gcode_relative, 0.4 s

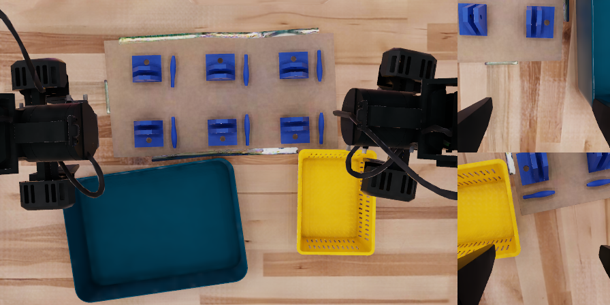R 14 -198 129, -1 15 -99, 98 -17 -4, 80. L 9 211 130, 1 -17 -99, -100 -5 0, 79. Camera 3 1 857, -3 0 -100, -1 -100 0

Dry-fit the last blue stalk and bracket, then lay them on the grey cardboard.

T1 G91 G1 X-0.7 Y-8.0 Z0.8 A0.1 B-0.6 C4.8 S79.7
T2 G91 G1 X0.0 Y0.0 Z0.0 A0.0 B0.0 C0.0 S79.8
